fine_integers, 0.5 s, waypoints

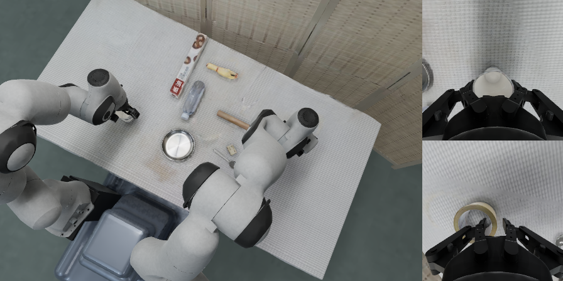R 592 -410 46, 0 0 -100, -94 33 0, 40. L 408 234 49, -1 0 -100, 4 100 0, 85. Camera 199 -273 1271, 21 11 -97, 46 -89 0
59238,-41048,4645,18137,-25608,27,3988,40781,23423,4906,-566,-31326,73,8498

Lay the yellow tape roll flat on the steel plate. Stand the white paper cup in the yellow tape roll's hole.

59251,-40827,4647,18262,-25569,-18,3977,40293,23267,5258,-609,-31363,102,8499
